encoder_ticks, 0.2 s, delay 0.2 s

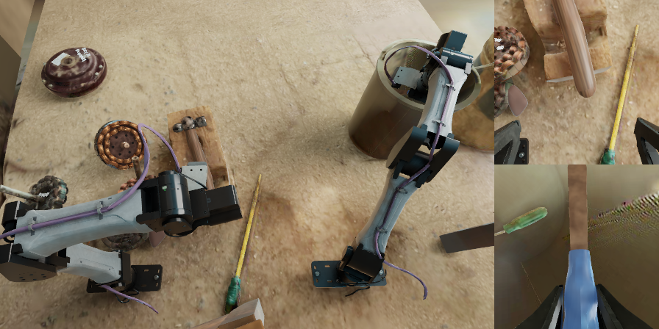R joints -27 139 148 -69 5 -86, 504 -580 205, 40 -30 -87, 74 -46 49, 25. L joints -78 83 86 -88 -28 -78, 130 81 263, 47 2 -88, 2 -100 -1, 89. Camera -119 -30 904, 48 -1 -88, -2 -100 -1
1745,3635,3730,1261,2107,1073,25,1157,2995,3030,1050,1729,1165,89

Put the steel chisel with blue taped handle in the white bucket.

1734,3700,3684,1258,2057,1080,0,1157,2995,3030,1050,1729,1165,90
